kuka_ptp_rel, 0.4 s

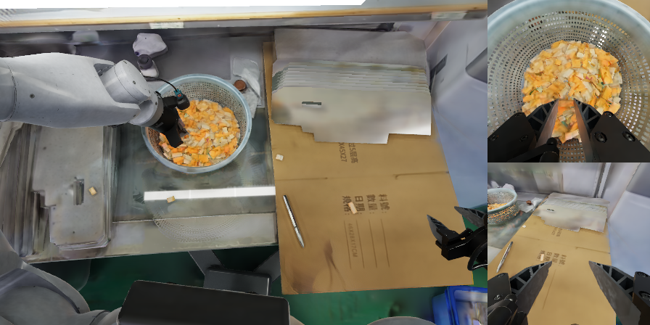R joints 45 65 -31 -123 9 39 69, 254 -407 170, 66 26 -71, 38 -93 1, 59. L joints 156 53 -115 -98 -93 18 -11, 425 169 65, 19 -28 -94, -84 -54 0, 24. Camera 95 -22 824, 33 4 -94, 11 -99 0

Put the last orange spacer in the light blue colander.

R: GRIP(60.0)
L: PTP_REL {A1 1.20, A2 0.18, A3 -0.68, A4 1.12, A5 0.16, A6 -0.22, A7 -0.16}
L: GRIP(38.6)
